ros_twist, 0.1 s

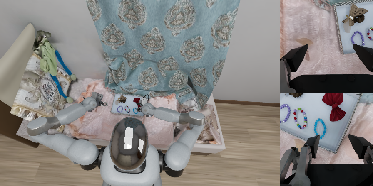R 526 -34 115, 44 17 -88, 35 -94 -1, 63. L 534 323 167, 51 -10 -86, -19 -98 0, 94. Camera -117 -31 1390, 54 1 -84, 6 -100 3

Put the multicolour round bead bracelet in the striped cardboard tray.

right_twist: {linear: {x: -0.011, y: -0.116, z: 0.060}, angular: {x: 0.00, y: 0.03, z: 0.04}}
right_gripper: {position: 0.080}
left_twist: {linear: {x: 0.000, y: 0.000, z: 0.000}, angular: {x: 0.00, y: 0.00, z: 0.00}}
left_gripper: {position: 0.095}
